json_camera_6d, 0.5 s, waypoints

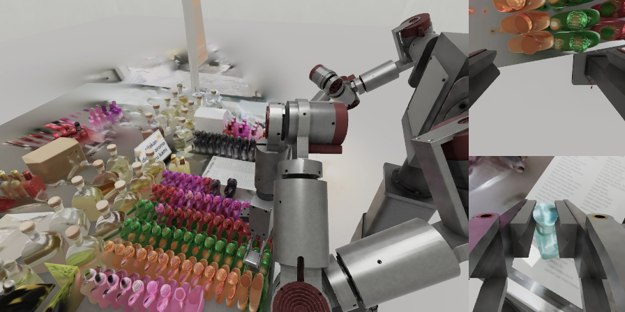R 132 2 984, -62 71 33, -26 -58 77, 16. L 65 227 585, 2 79 61, 42 -56 72, 82. Camera 715, 0 -80 -60
{"right": {"position": [0.132, 0.002, 0.984], "rotation": [-0.739, -0.392, -0.548, -0.264, -0.580, 0.770], "gripper": 0.016}, "left": {"position": [0.065, 0.227, 0.585], "rotation": [-0.906, -0.246, 0.345, 0.423, -0.555, 0.716], "gripper": 0.082}}

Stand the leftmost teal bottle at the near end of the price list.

{"right": {"position": [0.132, 0.005, 0.986], "rotation": [-0.738, -0.393, -0.549, -0.264, -0.579, 0.771], "gripper": 0.000}, "left": {"position": [0.065, 0.227, 0.585], "rotation": [-0.907, -0.245, 0.343, 0.422, -0.554, 0.718], "gripper": 0.082}}
